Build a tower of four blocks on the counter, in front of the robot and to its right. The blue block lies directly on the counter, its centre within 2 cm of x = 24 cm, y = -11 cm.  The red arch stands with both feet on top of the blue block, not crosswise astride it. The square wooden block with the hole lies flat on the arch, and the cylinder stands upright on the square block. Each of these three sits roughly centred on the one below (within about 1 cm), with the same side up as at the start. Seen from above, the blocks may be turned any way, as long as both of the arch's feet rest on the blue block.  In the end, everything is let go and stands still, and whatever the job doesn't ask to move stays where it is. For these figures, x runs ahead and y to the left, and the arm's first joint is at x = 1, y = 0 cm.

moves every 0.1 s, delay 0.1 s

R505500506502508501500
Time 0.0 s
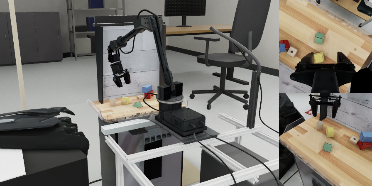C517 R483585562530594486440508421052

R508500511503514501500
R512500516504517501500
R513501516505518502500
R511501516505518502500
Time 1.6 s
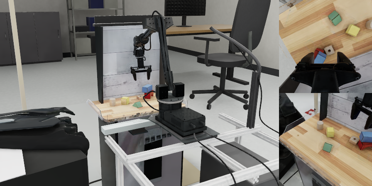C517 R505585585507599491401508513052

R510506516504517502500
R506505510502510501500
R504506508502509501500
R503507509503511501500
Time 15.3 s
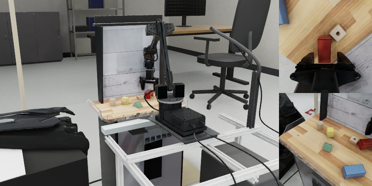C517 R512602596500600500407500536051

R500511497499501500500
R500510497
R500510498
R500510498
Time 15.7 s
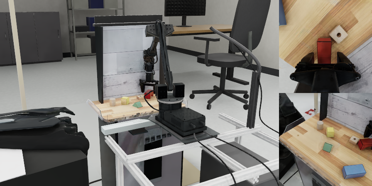C517 R512605595500600500407500537051

R501508498499500500467
R500505498499500500467
R501503498500500500480
R500502499500500500489
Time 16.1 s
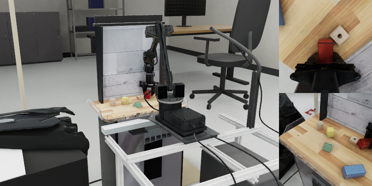C517 R512607595500600500407500537030

R500502499500500500489
R500502499500500500489
R500502499
R500502499
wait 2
R501488500
R503476501
R507464492
R510452487
R515462479
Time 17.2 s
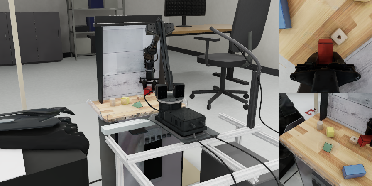C517 R512597591500600498407501537030

R519478473
R520486473
R520490474502500500490
R519494474
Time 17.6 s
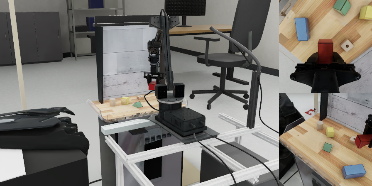C517 R519592578500600498407501537030

R518495476
R513495485
R510499489
R509502490
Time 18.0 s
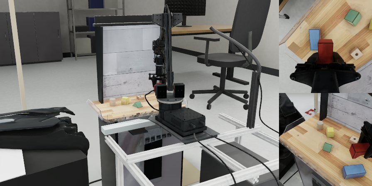C517 R523593571500600498407501537030

R509502490501500500490
R508501492
R507500494
R506500495
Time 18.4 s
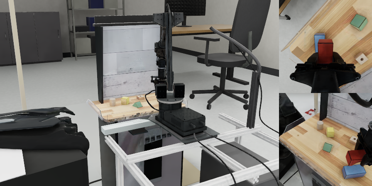C517 R525595567501600499407501537030

R506500495
R506500496
R506500496
R504499497
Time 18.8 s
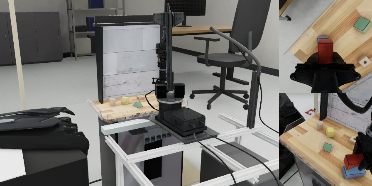C517 R527596565501600499407501537030

R503498499
R503497501
R503497501
R502497501
R502497501
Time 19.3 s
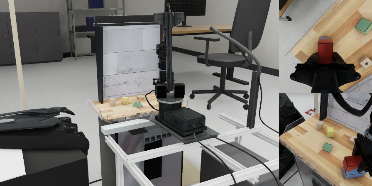C517 R527596565501600499407501537030

R502497501
R501498501
hold
hold
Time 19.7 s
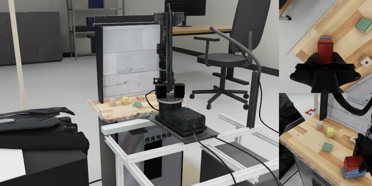C517 R527596565501600500407501537030

hold
R500502500
R500506499
R500507498
R500509497
R500509497499499501490
R500510497
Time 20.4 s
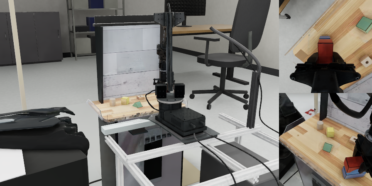C517 R528597565501600501406500535030

R501508498
R500507498
R500506498
R500506498
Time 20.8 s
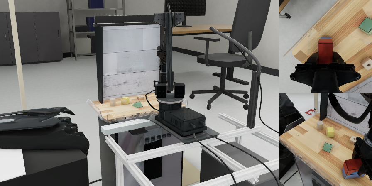C517 R528599565501600501406500535030

R500506498
R499506498
R499506499
R500506499
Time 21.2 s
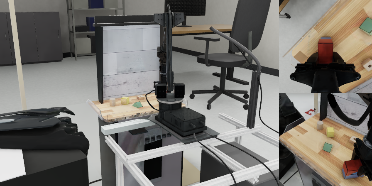C517 R528600565501600501406500535030

R500500500
R500500500
R500502499
R500502499
R500502499500500500523
R500502499500500500523
R500501499500500500515
R500502499
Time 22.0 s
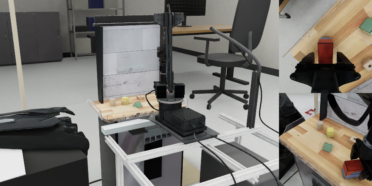C517 R528600565501600501406500535051

hold
hold
hold
hold
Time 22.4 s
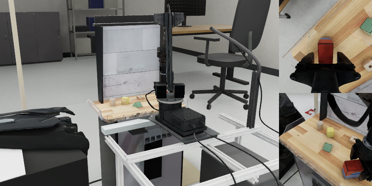C517 R528600564501600499406501535051

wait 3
R500479500
R500459500
R489468511502492500500
R479485523503484500500
R473497522500481499500
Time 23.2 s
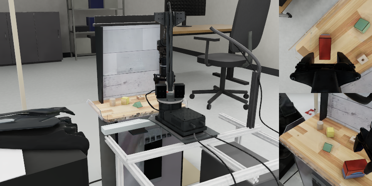C517 R524590569501600501403500524051

R470500521499480499500
R470500521499479500500
R470500521500480500500
R471501521500480499500
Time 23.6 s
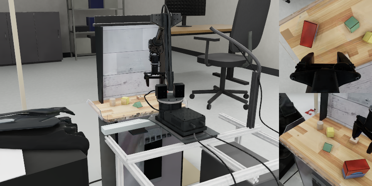C517 R515590577501600501400501500051

R471503520499480499500
R481502512499488499500
R484506509500490499500
R484507511500488500500
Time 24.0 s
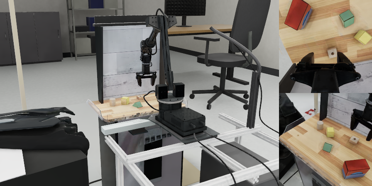C517 R507592583501600501402501480051

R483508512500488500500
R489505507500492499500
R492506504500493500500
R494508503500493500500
